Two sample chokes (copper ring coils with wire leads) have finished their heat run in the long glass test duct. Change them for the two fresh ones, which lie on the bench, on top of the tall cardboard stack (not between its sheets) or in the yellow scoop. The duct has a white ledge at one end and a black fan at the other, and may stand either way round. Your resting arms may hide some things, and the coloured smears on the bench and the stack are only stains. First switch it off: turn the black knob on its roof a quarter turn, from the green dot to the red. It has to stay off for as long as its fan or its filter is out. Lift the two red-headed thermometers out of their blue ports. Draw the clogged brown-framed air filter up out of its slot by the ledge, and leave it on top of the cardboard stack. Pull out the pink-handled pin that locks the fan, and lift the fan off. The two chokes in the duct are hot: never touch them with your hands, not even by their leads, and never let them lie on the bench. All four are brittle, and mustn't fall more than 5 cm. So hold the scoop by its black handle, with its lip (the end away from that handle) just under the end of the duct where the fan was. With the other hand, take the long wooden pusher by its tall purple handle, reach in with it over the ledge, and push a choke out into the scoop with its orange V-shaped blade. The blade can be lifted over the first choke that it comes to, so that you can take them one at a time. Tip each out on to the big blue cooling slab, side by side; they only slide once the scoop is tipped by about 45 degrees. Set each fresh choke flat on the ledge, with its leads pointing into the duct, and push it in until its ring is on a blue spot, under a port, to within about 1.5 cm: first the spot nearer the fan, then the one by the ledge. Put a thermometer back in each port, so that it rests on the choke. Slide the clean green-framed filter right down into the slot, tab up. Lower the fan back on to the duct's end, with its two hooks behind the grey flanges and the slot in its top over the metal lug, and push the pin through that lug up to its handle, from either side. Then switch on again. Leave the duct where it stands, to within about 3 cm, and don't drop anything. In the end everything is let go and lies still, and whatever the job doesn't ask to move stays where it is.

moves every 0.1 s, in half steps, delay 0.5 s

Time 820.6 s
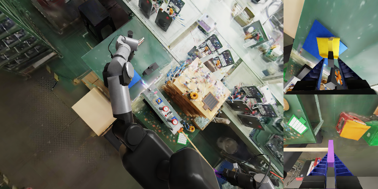C579 R678707123478596482564500423018e639619116 L505737335497599483514517598047e493634292

L502498501500500500484
L502498501500500500483
L502498501500500500483
L500498500
L500500500
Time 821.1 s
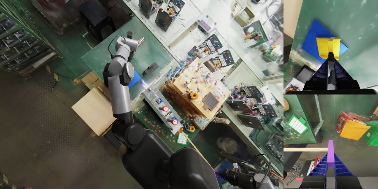C579 R678707123478596482564500423018e639619116 L505738334498599483514517598017e493635292

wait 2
L507466494500494500490
L511432489500490500490
L525438477504480499490
L535464461504470499490
L541474453502468499490
L540474456502468499490
L538472456502470499490
L538474456502468499490
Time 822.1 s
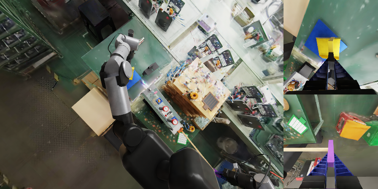C579 R678707123478596482564500423018e639619116 L506730333498599484507516598017e490628291

L540474456504468499490
L538474456504468499490
L525482472501484498490
L523484477501488498490
L520484476502480501490
